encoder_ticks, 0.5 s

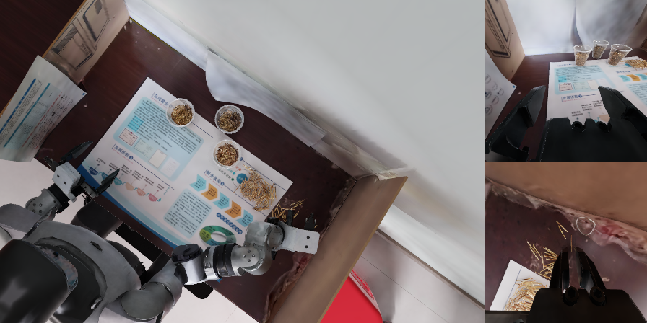R joints -41 -2 -53 3 51 71 -76, 290 -302 24, 25 -38 -89, -89 -46 -5, 9. L joints 52 14 -8 -41 -4 -3 -5, 165 142 76, 94 -14 -30, -15 -99 -1, 81. Camera 288 -172 1187, 5 5 -100, 61 -80 -1
1582,2021,1442,2078,2625,2861,1184,9,2636,2203,1954,1579,2002,2013,1993,81

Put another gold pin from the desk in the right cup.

1608,1998,1471,2132,2596,2812,1254,10,2636,2203,1954,1579,2002,2013,1993,81
